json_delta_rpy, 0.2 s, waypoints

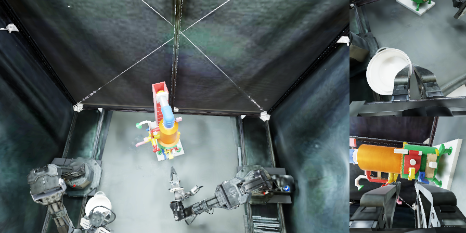R 37 -18 129, 99 17 2, 4 -9 -100, 23. L -173 278 96, 70 -29 -66, -38 -92 0, 3. Camera -207 7 1226, 44 -2 -90, 4 -100 4

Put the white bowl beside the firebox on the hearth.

{"right": {"rotation": {"roll": 0.0, "pitch": 0.0, "yaw": -0.1}, "grip": 0.38}, "left": {"position": {"x": 40.0, "y": -16.4, "z": 14.0}, "rotation": {"roll": -0.4, "pitch": -0.1, "yaw": -4.5}, "grip": 0.00}}
